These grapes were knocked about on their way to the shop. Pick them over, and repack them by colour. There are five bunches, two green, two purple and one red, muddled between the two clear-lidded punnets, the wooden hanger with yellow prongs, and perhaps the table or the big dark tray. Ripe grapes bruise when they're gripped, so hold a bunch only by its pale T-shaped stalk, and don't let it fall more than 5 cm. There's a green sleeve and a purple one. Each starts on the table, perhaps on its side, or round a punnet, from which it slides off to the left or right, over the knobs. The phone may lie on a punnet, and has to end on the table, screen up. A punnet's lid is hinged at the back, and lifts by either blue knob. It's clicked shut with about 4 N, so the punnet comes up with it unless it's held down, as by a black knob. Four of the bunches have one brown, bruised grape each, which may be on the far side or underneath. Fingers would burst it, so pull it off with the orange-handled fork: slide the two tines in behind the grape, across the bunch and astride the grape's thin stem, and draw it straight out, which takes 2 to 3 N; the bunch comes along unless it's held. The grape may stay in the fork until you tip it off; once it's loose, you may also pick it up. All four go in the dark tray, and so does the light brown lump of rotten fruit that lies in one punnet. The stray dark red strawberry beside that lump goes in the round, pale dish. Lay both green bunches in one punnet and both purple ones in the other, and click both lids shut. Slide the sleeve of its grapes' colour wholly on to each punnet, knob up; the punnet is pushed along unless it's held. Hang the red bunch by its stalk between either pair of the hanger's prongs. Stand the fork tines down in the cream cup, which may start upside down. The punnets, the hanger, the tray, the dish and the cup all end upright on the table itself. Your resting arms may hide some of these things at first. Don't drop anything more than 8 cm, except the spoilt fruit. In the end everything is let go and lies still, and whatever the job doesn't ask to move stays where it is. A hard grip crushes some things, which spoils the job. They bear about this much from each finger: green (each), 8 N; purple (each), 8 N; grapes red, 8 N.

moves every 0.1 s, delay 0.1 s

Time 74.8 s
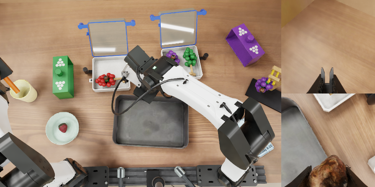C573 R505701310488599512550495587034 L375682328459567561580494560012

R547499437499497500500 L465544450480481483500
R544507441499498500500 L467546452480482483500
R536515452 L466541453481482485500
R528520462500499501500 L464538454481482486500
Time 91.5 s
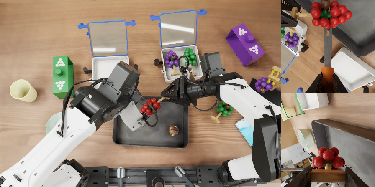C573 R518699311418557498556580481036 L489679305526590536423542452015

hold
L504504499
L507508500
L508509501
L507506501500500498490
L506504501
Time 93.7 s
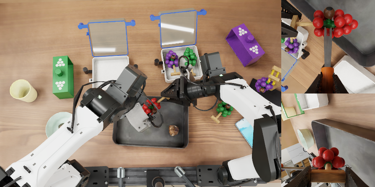C573 R518699311418557498556580481036 L495685306528589536424543452015

L506513497
L506513497
L506513497
L506513497
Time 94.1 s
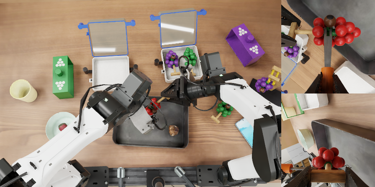C573 R518699311418557498557580481036 L497689305528589536424543452015

L507512498
L504507499
L501501500
R501502499504498505500
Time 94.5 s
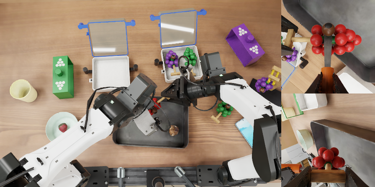C573 R519700311418558498557580481036 L499692304527589536424543451015

R502505498507495509500
R502504497510493511500
R500502497512491511500
R499502499512491511500
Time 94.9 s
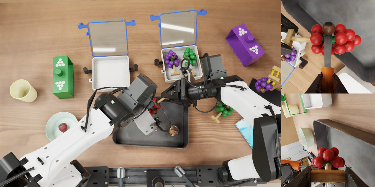C573 R519699311415552500552585493036 L499692304527589536424542451015

R499502499512491511500
R499502499512491511500
R498502500512491511500
R498501502513491511500
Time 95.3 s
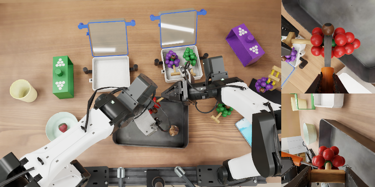C573 R518699312410545500544589509036 L499692304527589536424542451015

R497499504514491511500
R497496507516490511500
R497493510517490512500
R496493506512493508500
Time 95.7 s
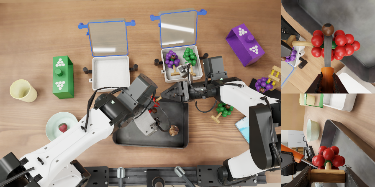C573 R517699312407538497536590525036 L499692304527590536424542451015

R495494502506495504500 L500498501
R496495501503497503500
R498495503502498503500
R498495504502498503500 L501497497
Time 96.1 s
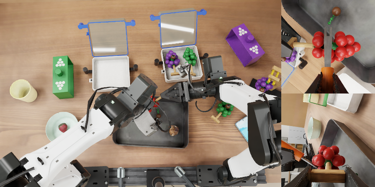C573 R517698312407536497534590529036 L499692304527590535424542451015

R498494504502499503500 L502495494
R498494505502499503500 L500491495
R498494505502499503500 L498488497
R498495505502499502500 L498485500
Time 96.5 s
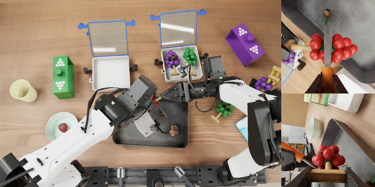C573 R516698312406535496533590529036 L498692302526590534423541451015

R498497504 L498484502503500498490
R499500502 L497485502503500499490
R500502501 L496486502
R500502501 L497488502
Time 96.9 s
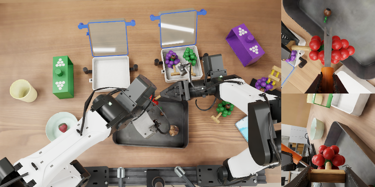C573 R516696313406534496531590531036 L498689302526590534423541451015

R500502501 L498490503
R500502500 L498492503
L498493503
L499493503
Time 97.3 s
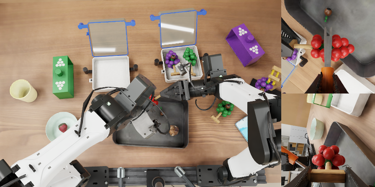C573 R516697313406534496531590531036 L498688302527590535423541451015

L499493503
L499495503
L499497502
hold
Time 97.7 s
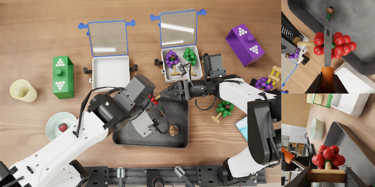C573 R516697313406534496531590531036 L497687302527589536424543452015

hold
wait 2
L492488502
L485476504500500499490
L482468507
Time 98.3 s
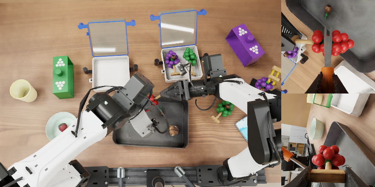C573 R516697313406534496531590531036 L494684303525590535423541450015

L485466506501502497490
L493482502500503498490
L501496500499503498490
L504505497498503499490
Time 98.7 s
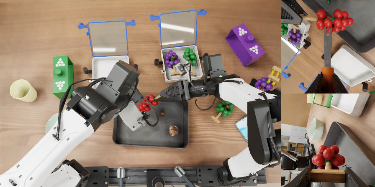C573 R516697313406534496531590531036 L489675305526589538424543451015

L504505497498502499490
R514484503503504496500 L504505497
R528467506505509492500 L504505497
R544446505509513487500 L504505497
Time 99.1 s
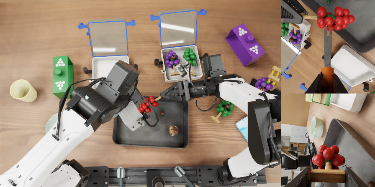C573 R519695311407537495536591523036 L489675305526589538424543451015

R553431506514515484500 L504505497
R563438499513516479500 L503505497
R571450493510518475500 L502505498
R580471488507520470500 L501505498
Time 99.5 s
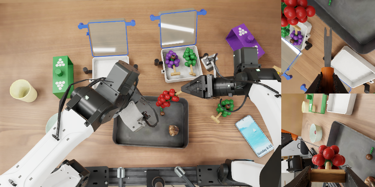C573 R538674309416553514554583516036 L490675305528589537424544452015

R585484485505520467500 L500506498
R589497482502521465500 L499506498
R591504480500521464500 L499505499
R593506478499521463500 L500503500
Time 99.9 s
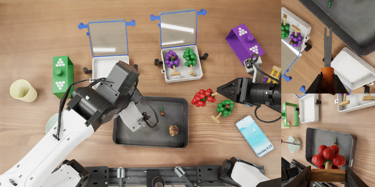C573 R566669305442574533578562498036 L490676304528589536424544452015

R594504477498521463500
R592512473495522465500
R589521469492522467500
R582534467490522470500
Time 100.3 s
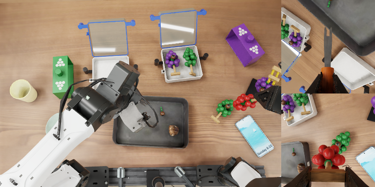C573 R596672301481588544591532475036 L490676305528589536424543451015

R573547463488522474500
R557544472489519482500
R544534483490515487500
R530520499493509492500
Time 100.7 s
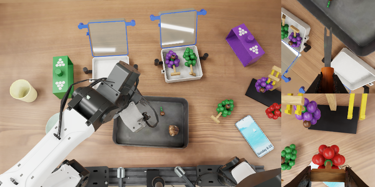C573 R618683297511591541590508457036 L490677305527589536424543451015

R521513506494507496500
R517508511495505498500
R518502518497504498500
R517496513499504497500
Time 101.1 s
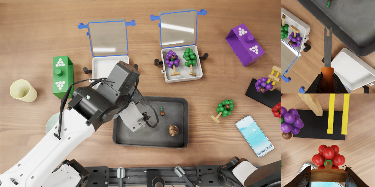C573 R624688301513592537589506454036 L490677305527589536424543451015

R511495504499504497500
R507495498499504497500
R506496498499503497500
R506496498499503497500
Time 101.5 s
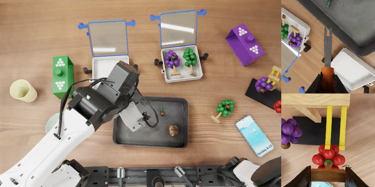C573 R625687303513592537588506454036 L490677305527589536424543451015

R506496497499503497500
R505496498499503497500
R504497498499502497500
R502497499
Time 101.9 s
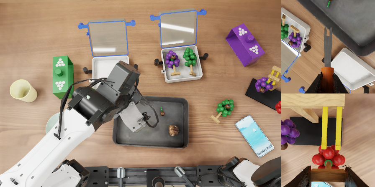C573 R626687302516592535587503451036 L490677305527589536424543451015

R501497499
R500497500
R500497500
R500497500
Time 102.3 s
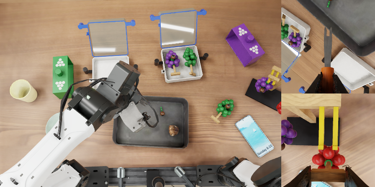C573 R627687302517592534587502451036 L490677305527589536424543451015

R500498501
R500498500
hold
hold
hold
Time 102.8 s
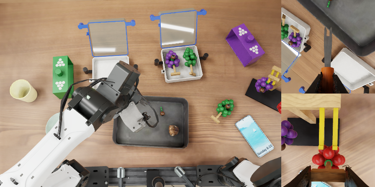C573 R627686302518592535587502451036 L490677305527589536424543451015

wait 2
R501500503
R502501505499500499500
R504501509
R505503510
R507506511
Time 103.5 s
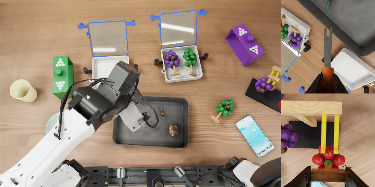C573 R628684305520591536588500452036 L490677305527589536424543451015

R507509511498501502500
R507510511498501502500
R507509510498501502500
R507509511498501502500
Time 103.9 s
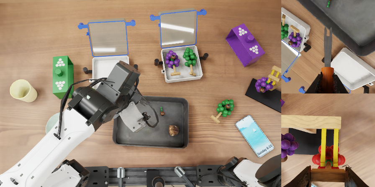C573 R630684308520591537588500452036 L490677305527589536424543451015

R507509511498501502500
R506511511497501502500
R506513509497502502500
R502520503497501503500
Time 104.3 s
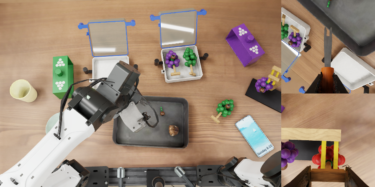C573 R632685312520591537588500452036 L490677305527589536424543451015

R498525497496501504500
R494528493495501505500
R491533490494501506500
R491532489493501507500
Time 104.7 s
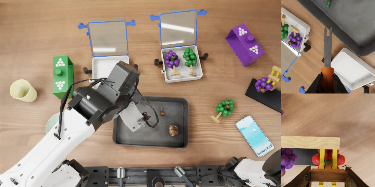C573 R633686313521590537588500452036 L490677305527589536424543451015

R495521494495501505500
R500510498497501503500
R500510498497501503500
R500510498497501503500
R500511498497501503500
R500511498497501503500
R500511498497501503500
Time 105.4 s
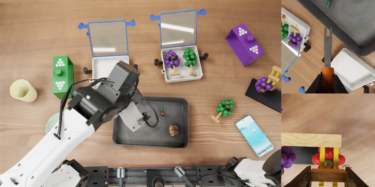C573 R633688313520591537588500452036 L490677305527589536424543451015

R499509498498501502500
R500505498
R500503498
R499503499
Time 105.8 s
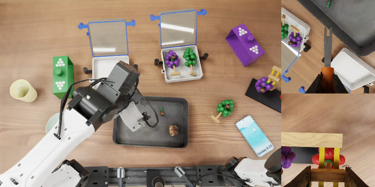C573 R633689313519592535587501451036 L490677305527589536424543451015

R499503499
R499503499
R499503499
R499503499
R499503499
R499503499
R499503499
R498503498
R498503498
R499502499
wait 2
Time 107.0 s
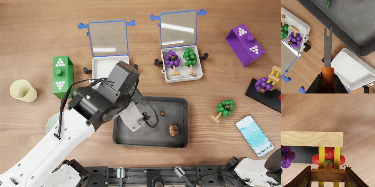C573 R632690312519592535587501451036 L490677305527589536424543451015

R500500500500500500524
R500500500500500500524
R499500499500500501512
hold
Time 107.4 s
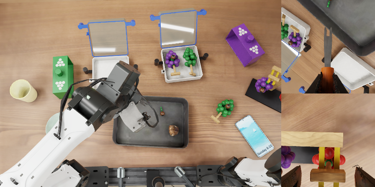C573 R632690312519592535587501451059 L490677305527589536424543451015

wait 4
R499493498500500499500
R500485496501500498500
R499471493503500498500
R500457492504500497500
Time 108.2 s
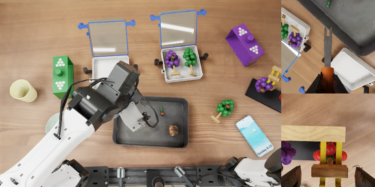C573 R630691310515594532587502451060 L490677305527589536424543451015

R495446493505501495512
R487442495504502493512
R461477489498504497506
R440511484493507501500
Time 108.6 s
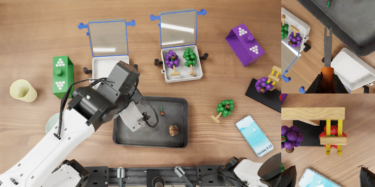C573 R624679306516594530587501450071 L490677305527589536424543451015

R429534479489511505500
R431539476487515506500
R439530483489518504500
R441525487491519503500
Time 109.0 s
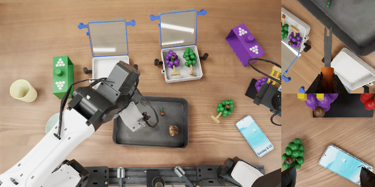C573 R597692300508599514585500447072 L490677305527589536424543451015

R442523491493520503500
R441523492494520504500
R449521492495519503500
R457520492494518503500
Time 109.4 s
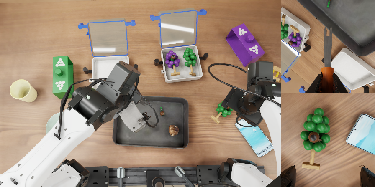C573 R576701296505600504579498439072 L490677305527589536424543451015

R475514495496515502500
R489506499499512501500
R497502501501508500500
R498501502501504500500
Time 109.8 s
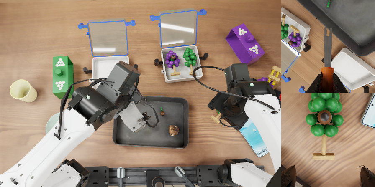C573 R570704295505600499572496430072 L490677305527589536424543451015

R499501502
R499501501
hold
hold
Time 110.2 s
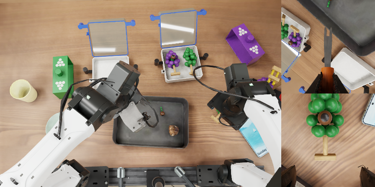C573 R570704295505600499570496429072 L490677305527589536424543451015

hold
hold
R497514498
R493529495500500501500
R494527492
